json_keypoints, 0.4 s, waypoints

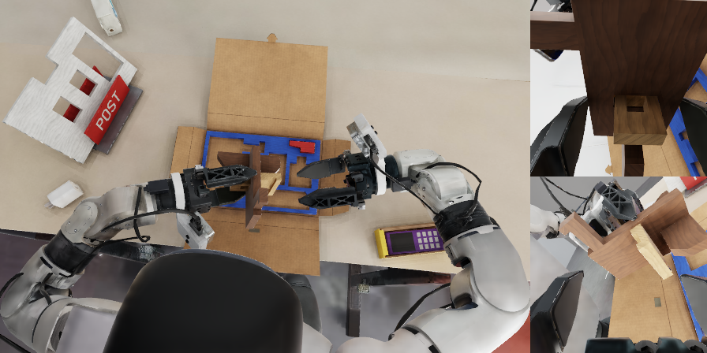R 241 -52 145, -33 94 -12, 71 16 -69, 74. L 233 39 126, 41 -88 -25, -21 18 -96, 64. Camera 83 -21 684, 29 6 -96, 19 -98 0
{"right": {"points": [279.8, -165.0, 159.8, 207.6, -59.8, 177.7, 273.9, -45.2, 112.8]}, "left": {"points": [183.5, 143.9, 155.6, 224.4, 46.2, 85.4, 241.8, 31.4, 165.7]}}

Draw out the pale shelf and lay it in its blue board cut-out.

{"right": {"points": [280.0, -165.4, 160.4, 207.2, -60.5, 179.0, 274.0, -45.4, 113.2]}, "left": {"points": [191.7, 146.8, 156.0, 234.3, 41.7, 111.4, 232.0, 31.9, 152.5]}}
